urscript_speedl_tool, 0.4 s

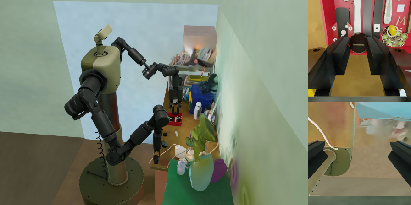R 17 999 907, -2 100 2, -10 2 -99, 78. L 163 1047 1405, 4 100 -8, -99 5 12, 23. Camera 1110, 0 56 83, 100 0 0

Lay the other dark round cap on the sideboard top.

speedl(in_tool([0.000, 0.000, 0.000, 0.00, 0.00, 0.00]), a=5) # right
rq_move(0) # right
speedl(in_tool([0.005, -0.004, -0.052, 0.00, 0.00, 0.00]), a=5) # left
rq_move(194) # left
